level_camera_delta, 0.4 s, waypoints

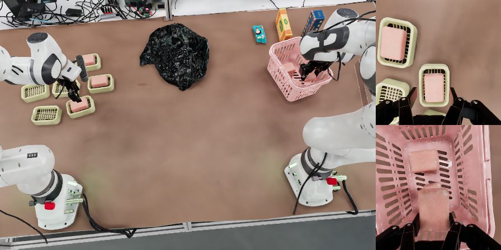R 532 983 730, 1 100 -1, 97 -1 25, 54. L -529 1008 662, 1 100 -2, 33 -2 -94, 66. Camera 1116, -2 90 45, 100 2 0

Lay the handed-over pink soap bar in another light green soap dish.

R440388508502498522459 L576444529489484470499
